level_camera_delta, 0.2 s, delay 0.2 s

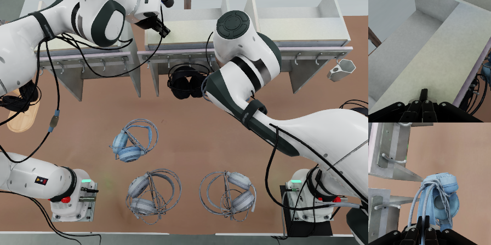R 160 687 448, 18 95 25, 14 23 -96, 7. L -71 622 588, 42 85 32, 60 1 -80, 0. Camera 1048, -1 93 36, 100 1 0

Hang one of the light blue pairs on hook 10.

R538507497500516532493 L503513497499502500501
